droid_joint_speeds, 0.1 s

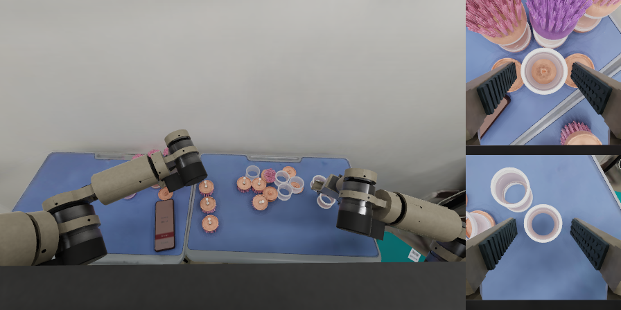R joints 136 -81 18 99 26 -110 -75, 405 -322 53, 31 -21 -93, -55 -83 0, 63. L joints -122 -112 153 -59 0 100 -110, 489 205 40, 23 26 -94, 75 -66 0, 63. Base. Head 0 53. Camera 78 0 721, 60 -1 -80, -1 -100 0

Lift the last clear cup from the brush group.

[0.08, -0.03, 0.13, 0.11, 0.11, -0.19, 0.00, 0.08, 0.02, -0.08, -0.12, 0.06, 0.09, 0.00, 0.05, 0.56, 0.000, 0.000, 0.00, 0.00, 0.00]
